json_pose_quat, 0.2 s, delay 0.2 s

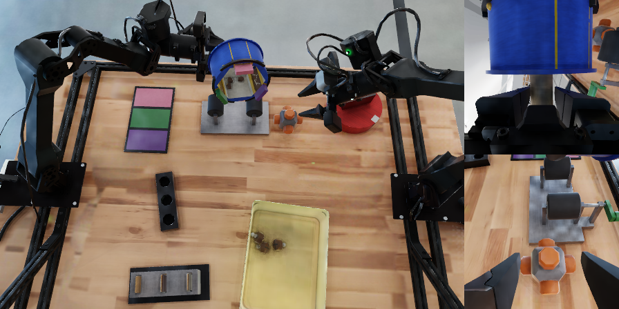R 200 -160 122, 0 77 -64, 100 0 0, 50. L 303 25 178, -12 -99 -3, -17 5 -98, 30. Camera -232 -10 863, 37 3 -93, 4 -100 -1
{"right": {"position": [0.200, -0.160, 0.122], "rotation": [0.297, -0.642, -0.640, -0.300], "gripper": 0.050}, "left": {"position": [0.303, 0.025, 0.178], "rotation": [0.102, 0.021, -0.717, 0.690], "gripper": 0.030}}

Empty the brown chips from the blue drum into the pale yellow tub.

{"right": {"rotation": [0.297, -0.642, -0.641, -0.300], "gripper": 0.052}, "left": {"position": [0.319, 0.072, 0.222], "rotation": [0.065, 0.293, -0.712, 0.635], "gripper": 0.000}}
